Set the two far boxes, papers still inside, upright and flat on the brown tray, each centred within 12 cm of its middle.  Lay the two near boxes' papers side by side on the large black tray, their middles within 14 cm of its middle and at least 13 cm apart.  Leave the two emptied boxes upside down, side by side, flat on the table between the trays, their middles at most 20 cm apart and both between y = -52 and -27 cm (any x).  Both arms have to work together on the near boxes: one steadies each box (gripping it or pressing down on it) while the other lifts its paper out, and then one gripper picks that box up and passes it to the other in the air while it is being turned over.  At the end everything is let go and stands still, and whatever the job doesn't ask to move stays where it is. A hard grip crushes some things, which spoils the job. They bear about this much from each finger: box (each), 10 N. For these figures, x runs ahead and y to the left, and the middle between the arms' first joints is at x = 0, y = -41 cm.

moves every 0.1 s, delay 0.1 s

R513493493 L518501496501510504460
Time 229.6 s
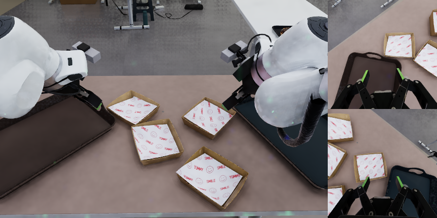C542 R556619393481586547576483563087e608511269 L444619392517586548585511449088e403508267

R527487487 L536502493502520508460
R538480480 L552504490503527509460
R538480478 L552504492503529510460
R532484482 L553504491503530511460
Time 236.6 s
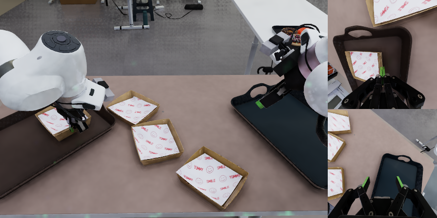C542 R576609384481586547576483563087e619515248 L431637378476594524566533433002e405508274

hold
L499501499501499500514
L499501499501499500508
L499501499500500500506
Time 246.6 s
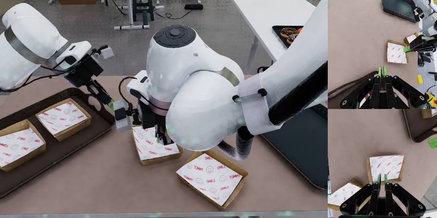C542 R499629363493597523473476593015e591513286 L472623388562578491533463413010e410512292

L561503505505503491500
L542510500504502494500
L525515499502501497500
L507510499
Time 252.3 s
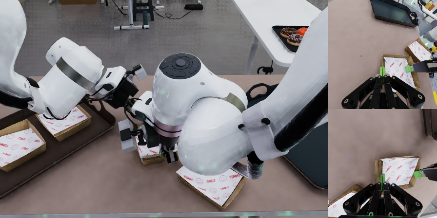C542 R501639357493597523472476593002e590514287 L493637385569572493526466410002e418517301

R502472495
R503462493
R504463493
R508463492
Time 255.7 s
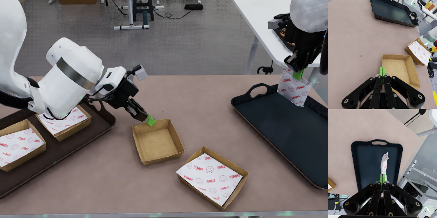C542 R605604402517598509588481544002e608511278 L493637385569572493526466410002e418517301

R489542497501504500497
R484539493
R479534491
R477533492
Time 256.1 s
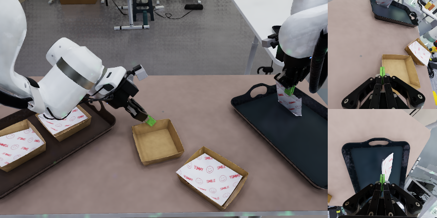C542 R600622400517598508590481539002e606512286 L493637385569572493526466410002e418517301

R480530494
R484527494
R488523495
R489522496
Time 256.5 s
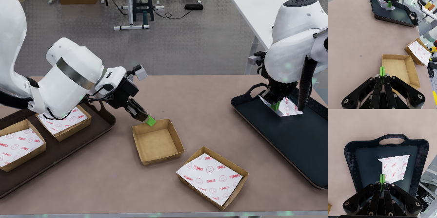C542 R593633398517598508590481539002e605512289 L493637385569572493526466410002e418517301

R495513498500500499519
R500504500500500499519
R502498501500500499518
R501498500500500499508
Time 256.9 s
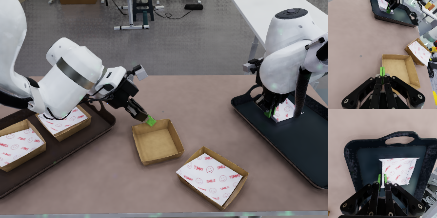C542 R591637397518598508590481539022e604513292 L493637385569572493526466410002e418517301

hold
hold
hold
hold
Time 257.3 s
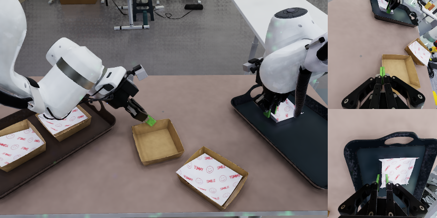C542 R591637397518598508590480539022e604513290 L493637385569572493526466410002e417516300

R498485498 L500485500
R495471497 L500470500
R480462493500492503500 L497457500498499503498
R467466489499484506500 L494459499496498506498
R454475484498477509500 L488468498491495515498
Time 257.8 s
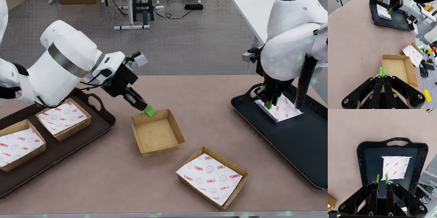C542 R586625395516598510587482546022e605511283 L492624385568573492528465411002e415514295

R450477482498471510500 L484474497486492522498
R445478482499469511500 L480482497485491525498
R446478482499470510500 L480487499484491525498
R447479482498470510500 L480492498484491525498
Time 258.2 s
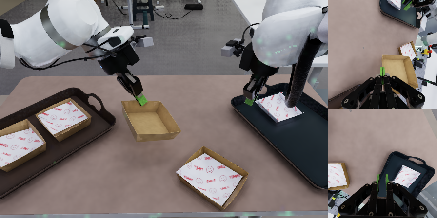C542 R565615388499599511561492579022e606511274 L485614383545587483549459423002e413512291

R446478483498470511500 L483491500484491525498
R446477483498470511500 L483489499485491525498
R447476482499470511500 L481488499485491525498
R446476482498470510500 L482488500485491525498
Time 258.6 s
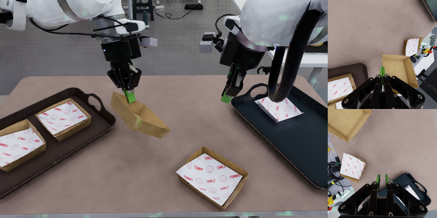C542 R540605378479598503515500599022e608511273 L476609381513592462576467444002e418517301

R447477484498470510500 L482488500484491524498
R445478485498469510500 L483488499484491524498
R445478484498469511500 L483487499485491524498
R447482482498473510500 L485487500486492523498
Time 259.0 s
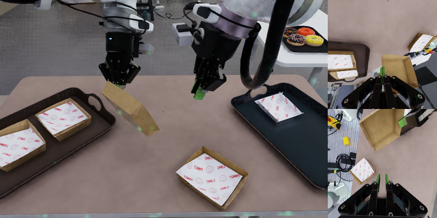C542 R517595369468594488469501595022e605511278 L468605379489580441591485462002e425528314

R449485483498476508500 L487488500487492520498
R462496487499485505500 L493494502493496511498
R472502490499493503500 L499498502
R489503496500498502500 L502498500
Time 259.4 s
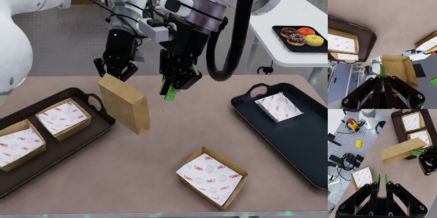C542 R502592363465591478448500585022e600512283 L464602379480569431595497469002e430538324

R495500499
L500502501
L500502501
hold
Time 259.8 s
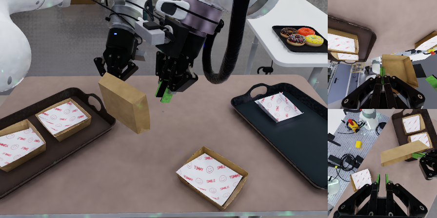C542 R501593362464591478447500585022e599512284 L464602378480570431595497469002e430537324

hold
hold
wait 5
R493505493500503501500
R485510486501506502500
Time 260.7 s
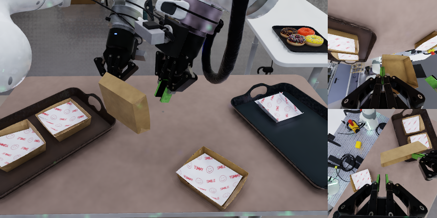C542 R500593362463590478447500585022e599512284 L464602379480570431595497469002e430537324

R483512485502505502500
R486509489
R489506494
R487508494
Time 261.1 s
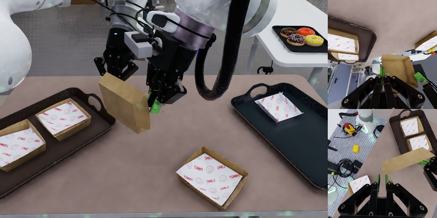C542 R494596357461590481451497587022e599512282 L464602379480570431595497469002e430537324

R490506496
R497502499
R502499501500500500479
R502499500500500500479
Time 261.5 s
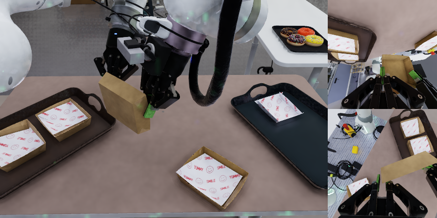C542 R491598356461590481452497587018e598512283 L464602379480570431595497469002e430537324

R501500499500500500483
R501500500500500500493
L501500500500500500514
L501501499500500500514
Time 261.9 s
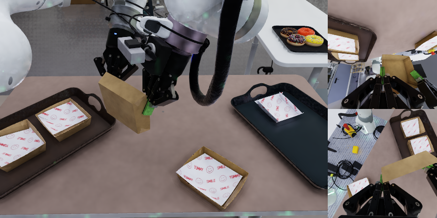C542 R491598356461590481451498587002e598512283 L464602379480570432595497469003e430537324

L501501499500500500511
L500500500
L505494513502499498500
L510487526504499496500
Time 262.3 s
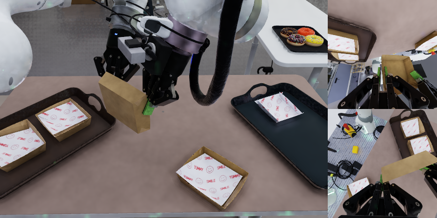C542 R491598356461590481451498587002e598512283 L465601380480571432595497469016e430538325

L504483536509500492500
L496485536512501488500
L485488529515501486500
L479491521515500486500
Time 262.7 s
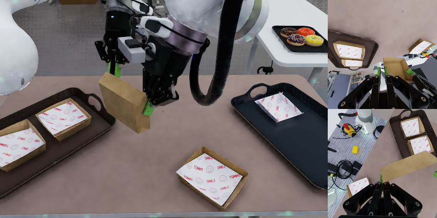C542 R491598356461590481451498587002e598512283 L465596394490582444594489468016e428540326

L487500508509500492500
L496503499502500497500
L504505498
L503502501
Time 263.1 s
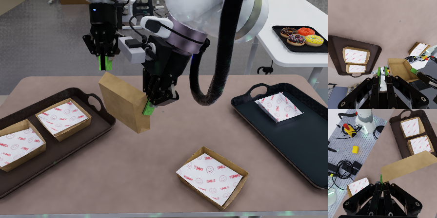C542 R491598356461590481451498587002e598512283 L460594397498588453593483466016e422529319

L499498501
hold
hold
hold
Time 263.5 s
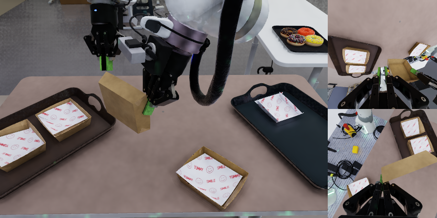C542 R491598356461590481451498587002e598512283 L460594397498588453593483466016e422529318

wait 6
R497507514496508509498 L489498497507500495494
R497507514496508509498 L484497496509500493494
R500515524494511513498 L471494489514500489495
R495507510495507507498 L481498493509500492500
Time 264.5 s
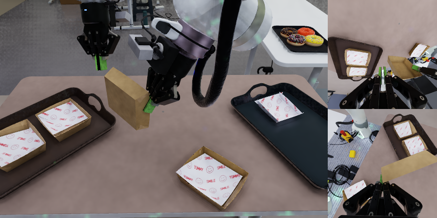C542 R490601361448583480462499593002e598512285 L454592396506593464591480463010e416520307

R496512522495511513498 L475500491514500488500
R497508514496508508498 L483499495510501491500
R497513524495512514498 L468495489517499486500
R494514528491516518498 L468494489518500485500
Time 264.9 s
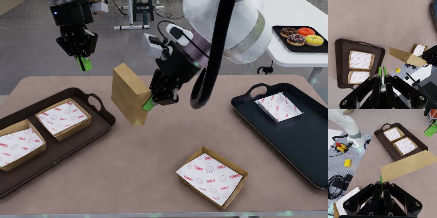C542 R489604367435574482474501597002e596513288 L446591393519596479588474460010e408512290

R494520539491520523498 L465497489519499484500
R496524538490519522498 L481499491509501492500
R492518535491519522498 L500501501502501498500
R493521535491518522498 L507502505
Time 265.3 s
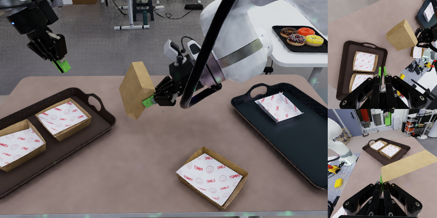C542 R487612382413549495501513599002e591517298 L435589389534594499584469454010e400508270

R495528535492518521498 L500500503
R495533525495512514498 L497498500
R495534514497506507498 L499499499
R495522504499502503498
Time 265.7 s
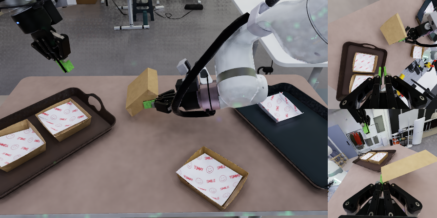C542 R486625393404527510518526595002e585523310 L436589390534594498584469454010e401508272

R498515503
R500507500500500500514
R499502500500499500508
R498501500500499500506
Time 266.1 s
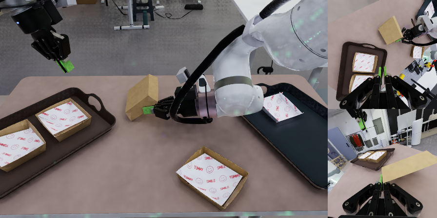C542 R485630394404525512519527595008e583526314 L436589390534594498583469454010e401508272

hold
R507508500504494493500
R515515500509489486500
R520516502511487484500
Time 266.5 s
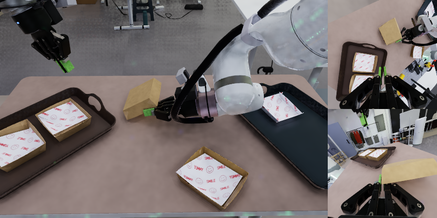C542 R489633394406534506513518598009e583526314 L436589390533594498583469454010e401508272

R518515500511487484500
R519516498510488486500
R519512499508490487500
R522507499504494493500
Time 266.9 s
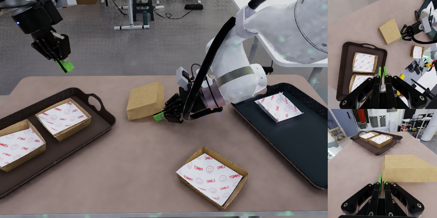C542 R497639394414551498498501600009e584526314 L436589390533594498583469454010e401508272

R524502500501498498500
R525499498
R526500498
R513499498
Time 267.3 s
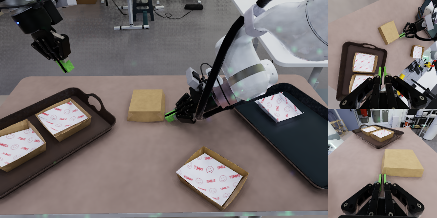C542 R507640395415553497497500600009e586525313 L436589390533594498583469454010e401508272

R502500498
R497501498
hold
hold
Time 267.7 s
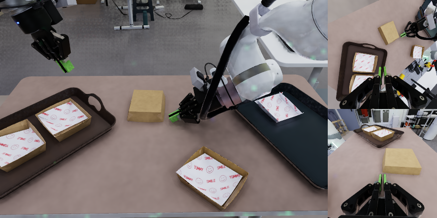C542 R507640394415553497496500600009e588524312 L436589390533594498583469454010e401508272

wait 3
R505485500 L517507492502500499500
R511471500 L535514484504501497500
R517460495502499498506 L553522476506501495500
R519463487503497496506 L555523474506501495500
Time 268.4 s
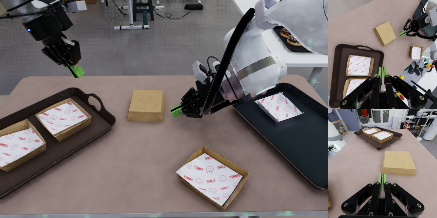C542 R510632395415553497496499600010e590521309 L446593386536593500582469452010e401508270

R520477467507492488500 L556524474506502495500
R521486453512488482500 L557524474506502495500
R521493441515486478500 L556524474506501495500
R521496439516485478500 L555523474506501495500
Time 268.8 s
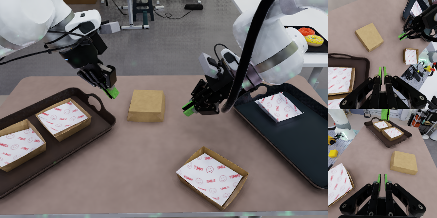C542 R519623382427568494480487597015e600514292 L471603376542591506578467446010e401508265

R523499441516485478500 L556523474505501494500
R523498442516485478500 L556525476505501494500
R523497442516485478500 L556525477506501495500
R524498442516485477500 L556524476506501495500
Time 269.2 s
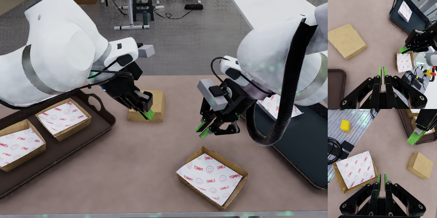C542 R528622357453588499452475584015e612512267 L495613365549586511574466442010e406508268

R524501446516487479500 L552525477506502495500
R522504450515488480500 L549527479505501495500
R515511467510492487500 L535524486503500497500
R508516482505496493500 L522521491502500498500
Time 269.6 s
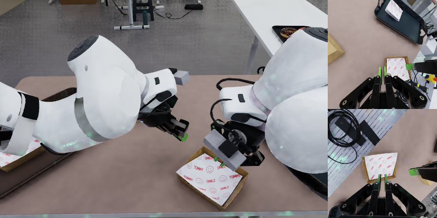C542 R537623336478597513429475566015e622518242 L517624356554582516570466437010e415509276

R502511496501498498500 L505510499
R501504500 L501502500
L499497500
L498499501
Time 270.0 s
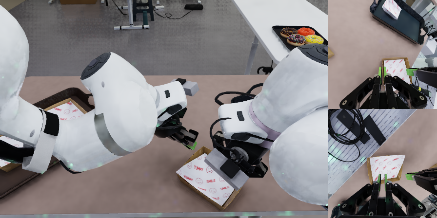C542 R538626333482597515427476564015e623519239 L521628354555582517569466437010e420511280

L498500500
L498500500
hold
hold
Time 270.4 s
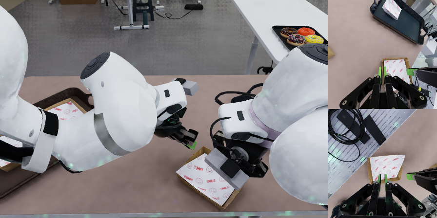C542 R539626333482597515427476564015e623519239 L521628354555582517570466437010e420511279

hold
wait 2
R501509500 L502508498
R501518501 L504516497
R501525502 L506520497
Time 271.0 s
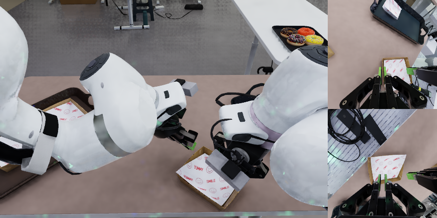C542 R540629333482597516427477564015e622518241 L521630353555582517570466437010e421511280

R499524501 L507516498
R499520500 L505512499
R499518500 L503513499
R498513500 L502509500
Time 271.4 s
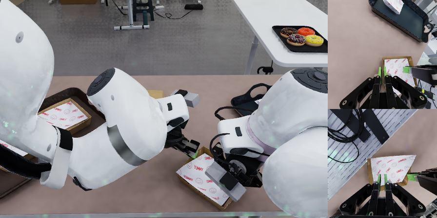C542 R540637334482597516427476564015e618516246 L522636352555582517570466437010e425513283

R498510500 L502503501
R498507500 L502499500501501500492
R498508500 L503500499500501500492
R498506500 L502501499500500500495
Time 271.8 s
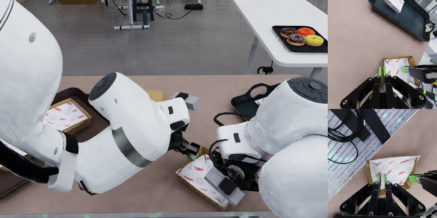C542 R540641334482597516427476564015e616514250 L523637352555582517569466436002e426513284

R499505499
R497505501
R495505503
R493505505e487497509
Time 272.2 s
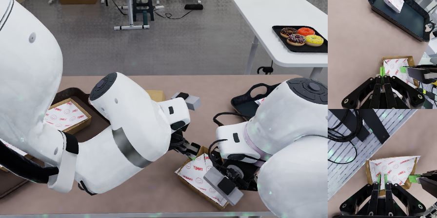C542 R539641335482597516427476564015e615514251 L523637352555582517570466437002e426514284

R493505505e486497509 L501501499
R497492502 L501501499
R500480499 L501501499
R507475492
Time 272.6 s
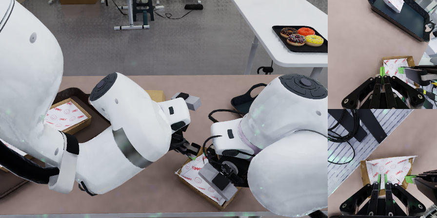C542 R537639336482597516427476564015e614514250 L523637352555582517570466437002e427514284

R513481486
R518493483
R517496484
R509497490
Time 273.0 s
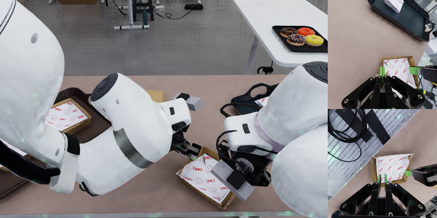C542 R543632331482597516427476564015e622520238 L523637352555582517570466437002e427514285

R502499496
R498501500
R498501501
R498499501
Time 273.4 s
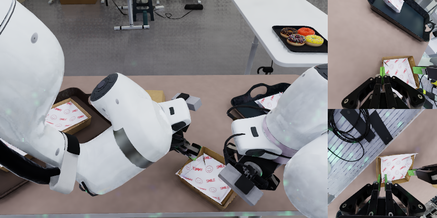C542 R545632330482597516427476564015e626522234 L523637352555582517570466437002e427514285

hold
hold
hold
hold
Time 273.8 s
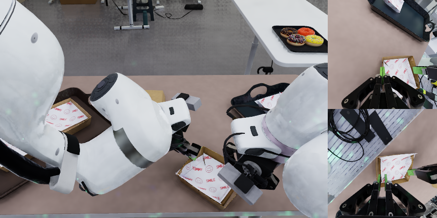C542 R545631330482597515427476564015e625522235 L523637352555582517570466437002e427514285

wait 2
R500506499
R500511499
R499515501
R498513502
R498512502
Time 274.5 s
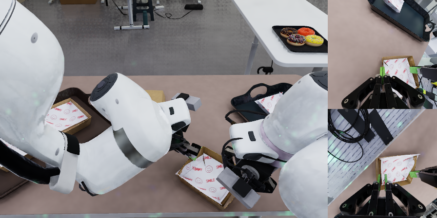C542 R544635330482597516427476564015e624520238 L523637352555582517570466437002e427514285

R499513501
R500509499
R501505498
R502502497500500499484
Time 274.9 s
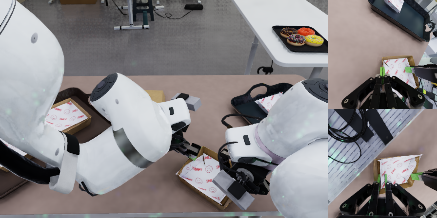C542 R543639331481597516427476564015e620517243 L523637352555582517570466437002e427514285

R502502497500500500484
R502501498500500500488
hold
R503486499
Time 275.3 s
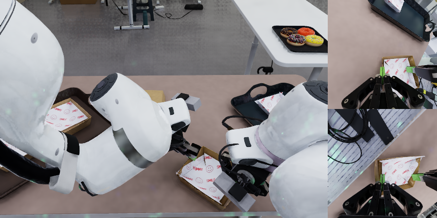C542 R544639330481597516427476563003e621518241 L523637352555582517570466437002e427514285

R503473497
R505462496
R507463495
R513461498
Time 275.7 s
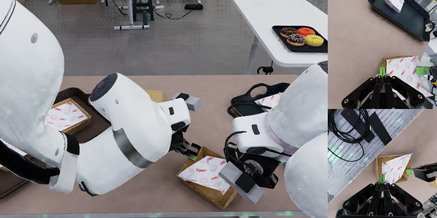C542 R545628329481597516427475563003e627525231 L523637352555582517570466437002e427514285

R517456499
R519454498
R519456498
R516464499
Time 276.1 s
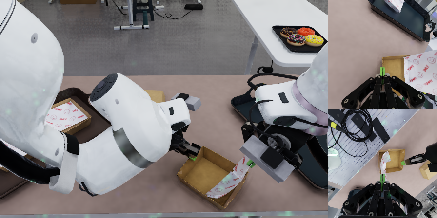C542 R551610329481597516427475564003e632535220 L523637352555582517570466437002e427514285

R513470499
R506486499
R502496499
R500502500
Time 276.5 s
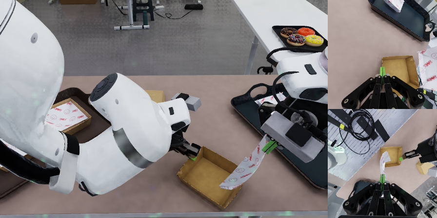C542 R556600329482597516427476564003e633539216 L523637352555582517570466437002e427514285

R499501500
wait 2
R515498507500513500497
R532495515499526500497
R547493520499532499497
